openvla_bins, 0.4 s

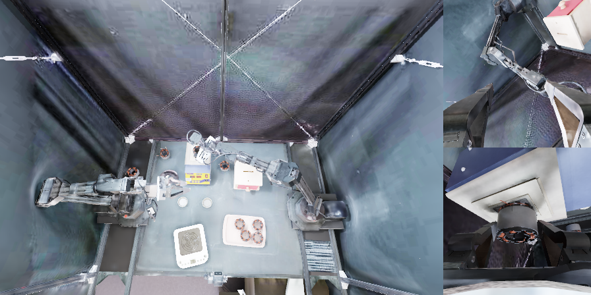R -132 22 1115, -58 7 81, -47 79 -40, 57. L -143 157 795, 93 12 36, -33 -20 92, 64. Camera 1151, 1 -44 -90

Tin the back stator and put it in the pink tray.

131 113 89 121 126 138 174 128 128 128 128 128 128 255
